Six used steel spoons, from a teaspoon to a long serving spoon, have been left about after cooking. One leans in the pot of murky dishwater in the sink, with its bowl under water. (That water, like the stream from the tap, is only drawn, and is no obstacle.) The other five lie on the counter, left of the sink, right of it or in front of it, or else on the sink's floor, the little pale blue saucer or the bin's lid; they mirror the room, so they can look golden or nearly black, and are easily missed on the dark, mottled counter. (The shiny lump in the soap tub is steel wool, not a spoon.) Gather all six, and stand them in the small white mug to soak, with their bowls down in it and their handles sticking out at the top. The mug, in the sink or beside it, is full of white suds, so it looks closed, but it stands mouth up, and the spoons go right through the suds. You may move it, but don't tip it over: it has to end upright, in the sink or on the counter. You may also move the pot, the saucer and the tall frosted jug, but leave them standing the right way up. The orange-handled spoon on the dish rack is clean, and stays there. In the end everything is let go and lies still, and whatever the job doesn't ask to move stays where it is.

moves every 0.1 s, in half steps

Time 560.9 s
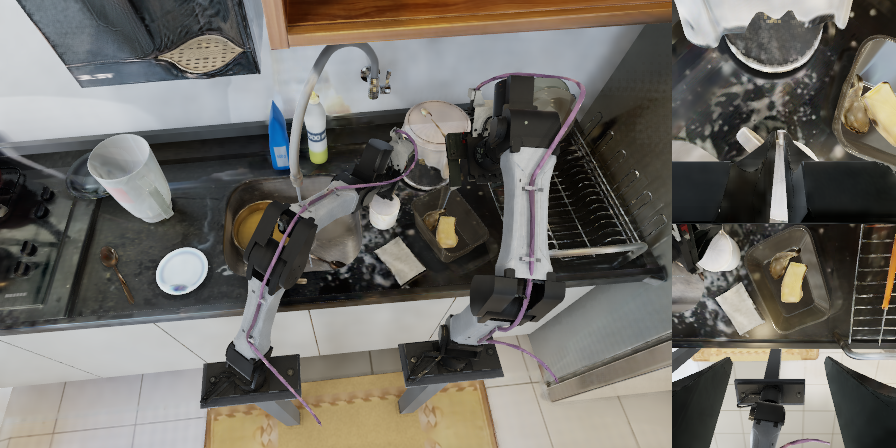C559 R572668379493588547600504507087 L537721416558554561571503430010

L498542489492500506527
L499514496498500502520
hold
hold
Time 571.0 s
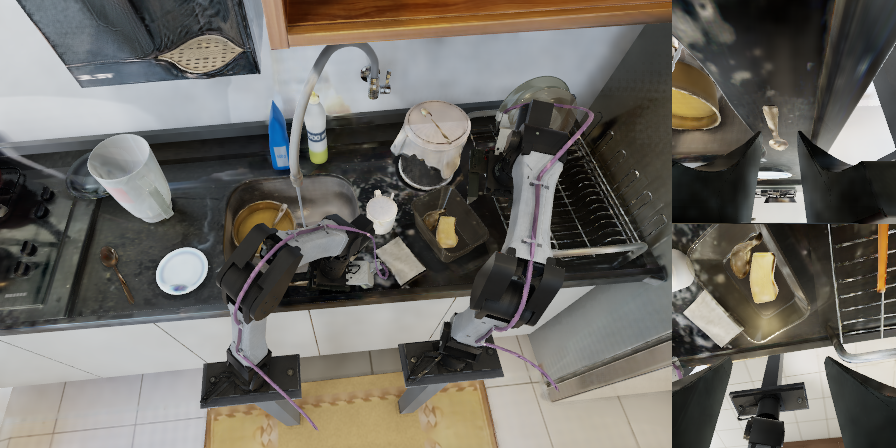C559 R586686380499592539599506488087 L479741354482598499495498400033

L502496500
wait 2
L496500501
L491500504
L484500507500496500500
L475500509500494500500
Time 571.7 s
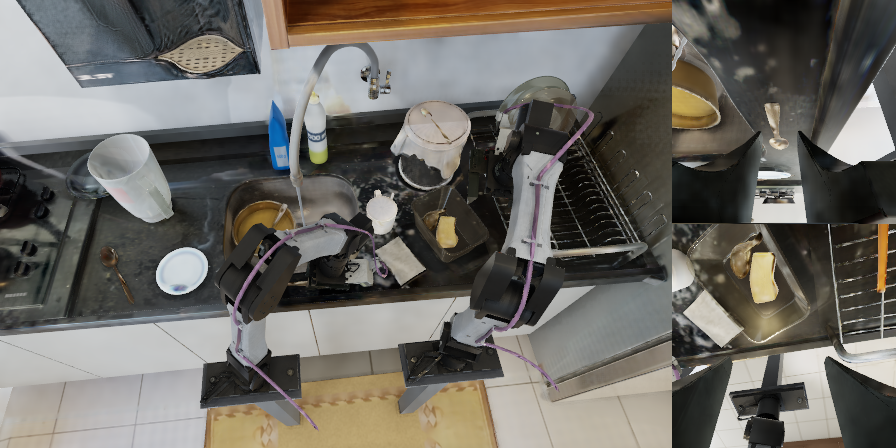C559 R586686380499592539599506488087 L479741355483598499496498400033

L476504507
L478508505500498502500
L484516500
L486526497
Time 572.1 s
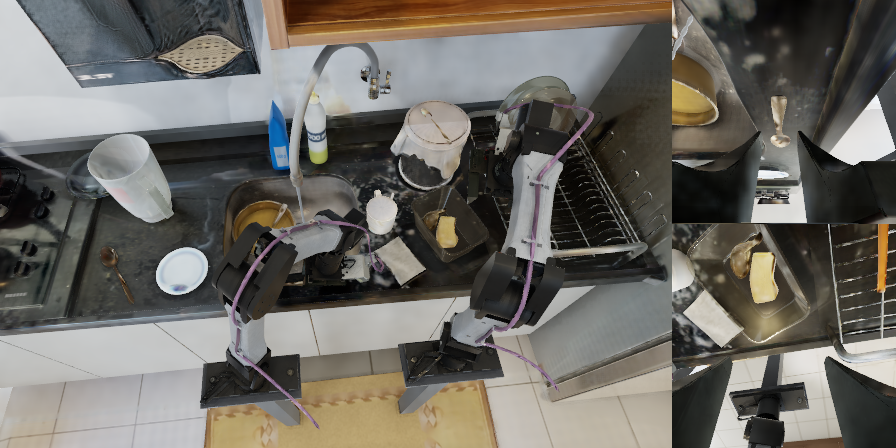C559 R586686380499592539599506488087 L476740356483599499500499400033

L487536495
L484544490495502505500
L481544485492502506500
L479544485490502508500
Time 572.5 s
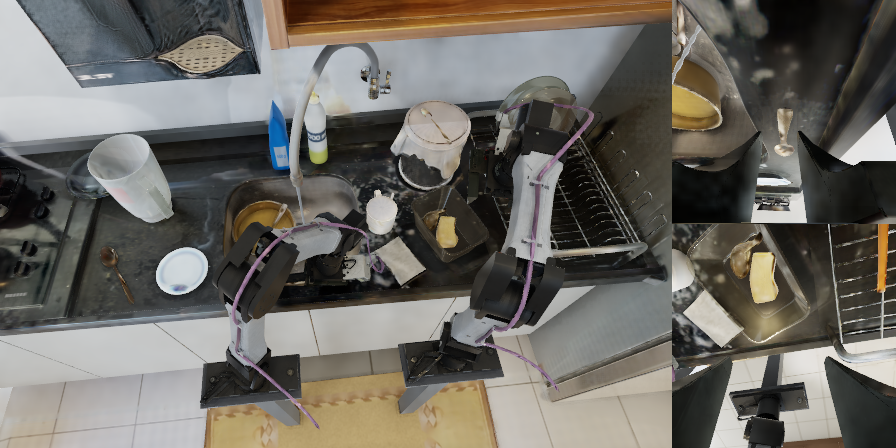C559 R586686380499592539599506488087 L477743357486599502500502400033

L479538483490502508500
L481532485490502508500
L481528483490502508500
L483526486492502506500
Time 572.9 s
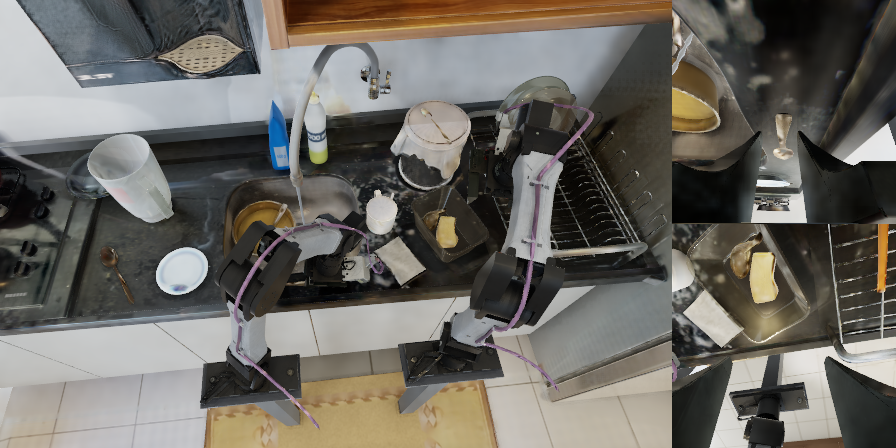C559 R586686380499592539599506488087 L477744357485599501500501400033

L483524486492502506500
L483524486492502506500
L484520488492502506467
L491512494495502503467
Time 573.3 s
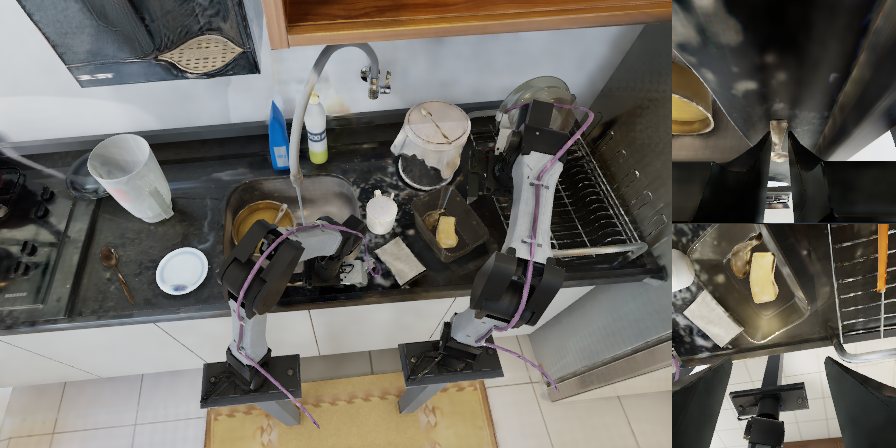C559 R586686380499592539599506488087 L475747355483598498500498400014

L496508499500502502485
L496506499500502502488
L496506499500502502488
L496508499500502502488
L496508499
L496506499
L496506499
L496506499
L496506499
L494508499
L496506499
L496506499
L493474496497504503490
L488440491495506505490
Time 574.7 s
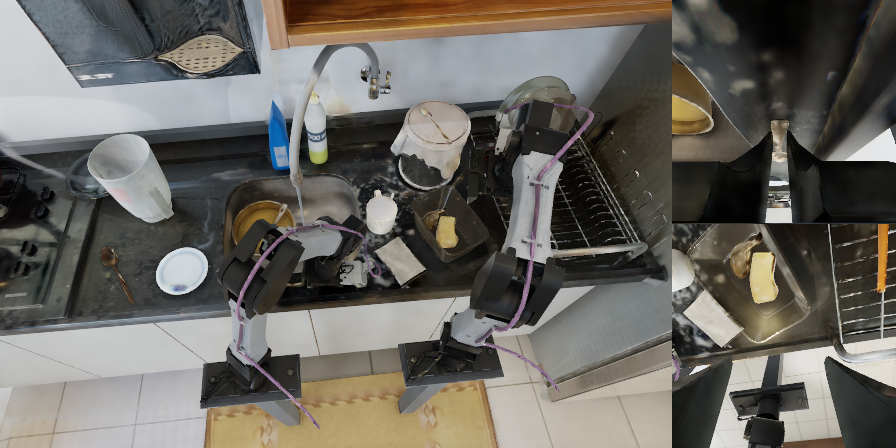C559 R586686380499592539599506488087 L474746354481598495499495400013

L503400507505496497490
L532366538524488485490
L563366567547472472490
L573382570555458467490
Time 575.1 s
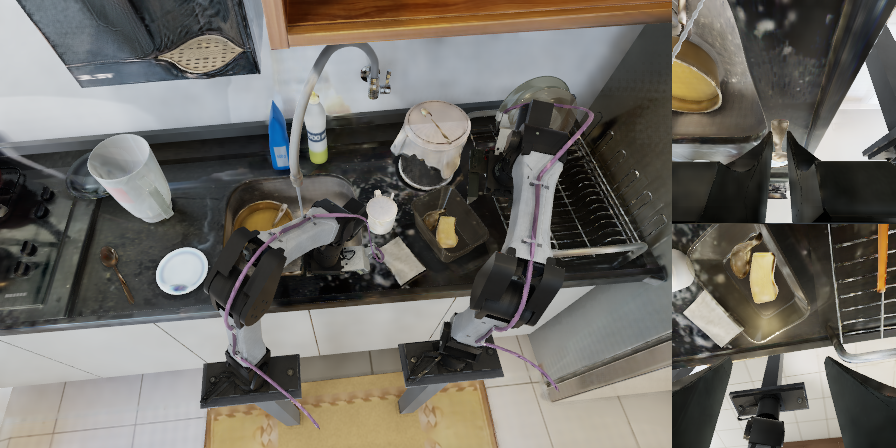C559 R586686380499592539599506488087 L478729358486599502504503400013

L572404563554448469490
L568412560552442469490
L572414561555442467490
L572408563555442465490
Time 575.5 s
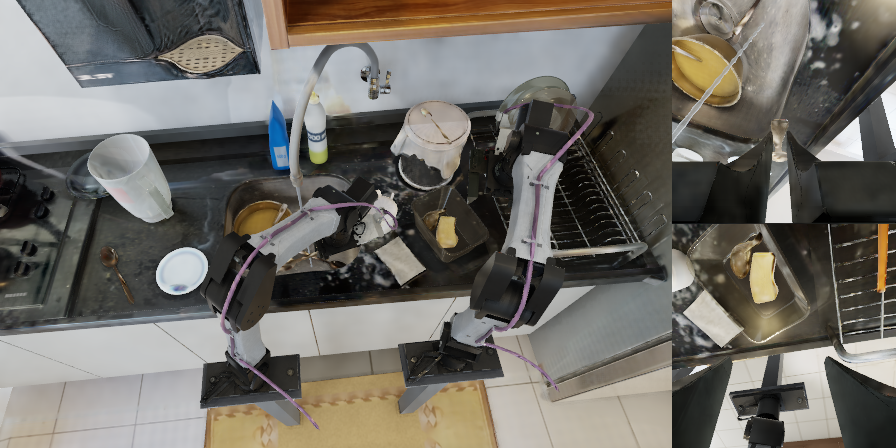C559 R586686380499592539599506488087 L486721366496598520528520406013

L568402564555442465490
L566398564557442464490
L564398563558442462490
L560398561556442461490
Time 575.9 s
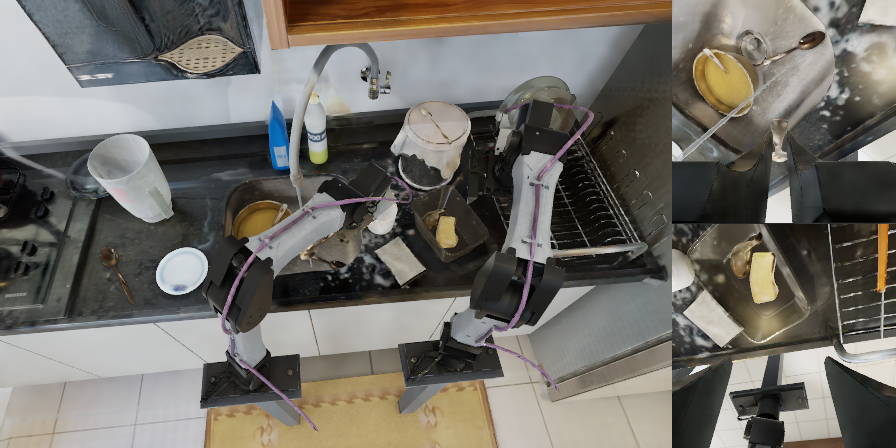C559 R586686380499592539599506488087 L498710377504588547558536427013

L556396560554442459490
L556394560554442459490
L555400557552442458490
L552404559552442458490
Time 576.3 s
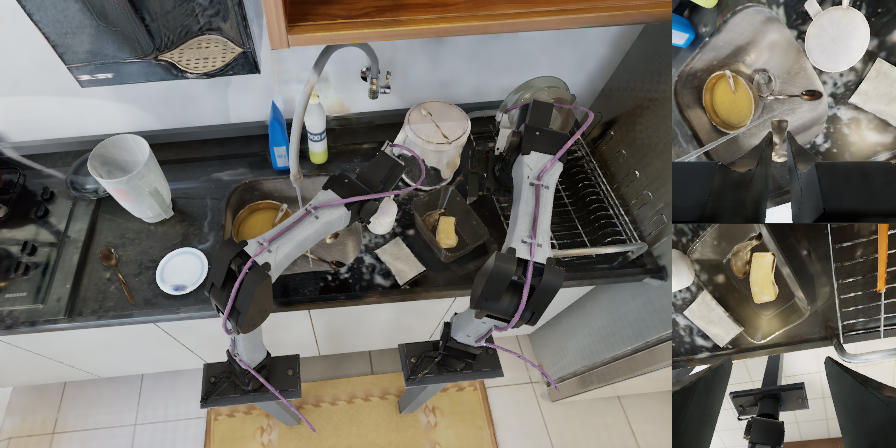C559 R586686380499592539599506488087 L507699385506574567579537451013

L549414556550442458490
L545414555550442458490
L543416553551444456490
L543416553551444454490
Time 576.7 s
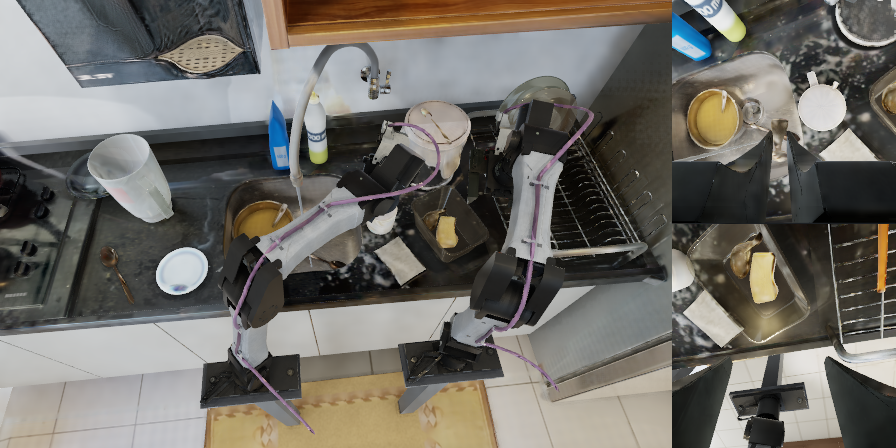C559 R586686380499592539599506488087 L517689395499553585596525485013

L539430548549446456490
L539444546549446456490
L532476538541452462490
L527498533537456465490
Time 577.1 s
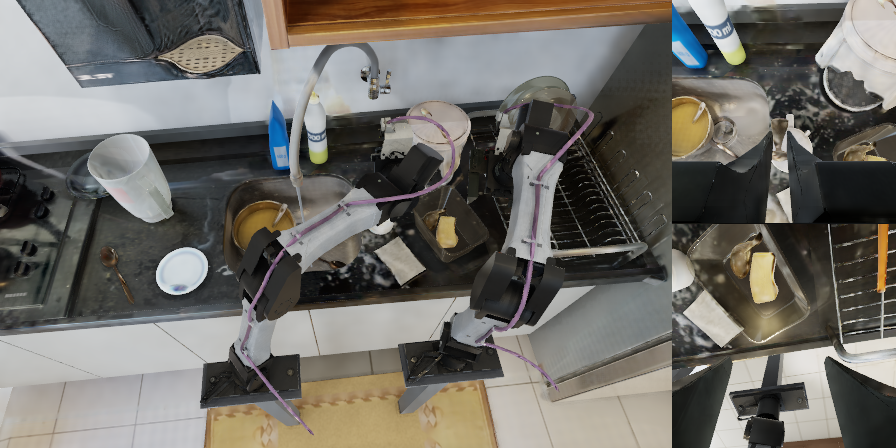C559 R586686380499592539599506488087 L524686402489537592599508508013

L514520518524470477490
L503534505515480487490
L497524493507488495490
L498512491504492499490
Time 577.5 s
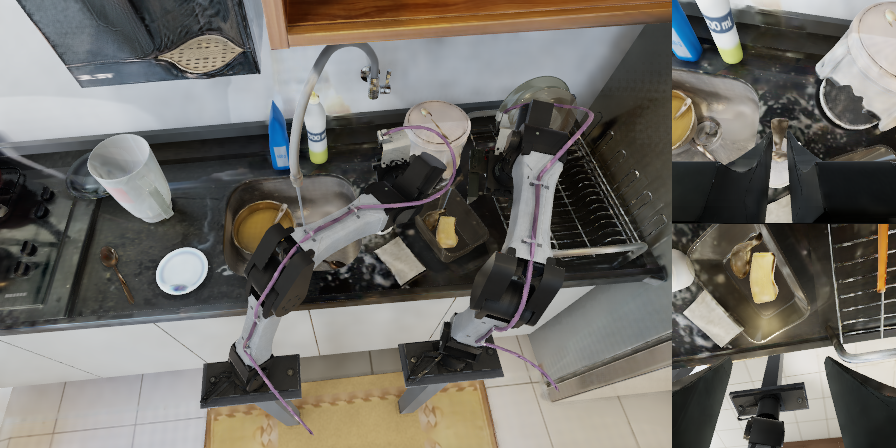C559 R586686380499592539599506488087 L525693405482531593598499519013

L502496492504494499490
L502492492504496499490
L504492493504496499490
L504492493
